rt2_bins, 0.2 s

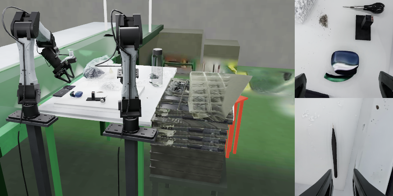R 315 -114 95, 34 8 -94, 27 -96 2, 29. L 330 223 103, 18 -59 -79, -94 -33 3, 94. Camera -901 -545 552, 89 25 -37, 27 -96 1

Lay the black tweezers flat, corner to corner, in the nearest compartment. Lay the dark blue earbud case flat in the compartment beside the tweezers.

0 127 130 127 129 128 127 182 128 128 113 128 127 127 13
